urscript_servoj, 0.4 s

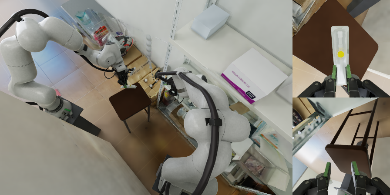R joints 5 22 19 -127 58 149 18, 498 -165 868, -2 59 -80, -70 -58 -41, 45. L joints 10 28 -42 -131 -21 146 68, 383 130 839, -31 -40 -87, -91 -14 39, 20. Camera -24 -264 1938, 33 17 -93, 46 -89 0
servoj([0.0913, 0.3924, 0.3375, -2.2094, 1.0176, 2.5924, 0.3108]) # right
rq_move(128) # right
servoj([0.1813, 0.4889, -0.7345, -2.2908, -0.3623, 2.5508, 1.1858]) # left
rq_move(197) # left

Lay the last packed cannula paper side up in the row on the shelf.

servoj([0.0388, 0.3005, 0.4141, -2.3198, 1.2831, 2.4916, 0.2768]) # right
rq_move(117) # right
servoj([0.5194, 0.4323, -1.0184, -2.4012, -0.6917, 2.5329, 1.6129]) # left
rq_move(254) # left
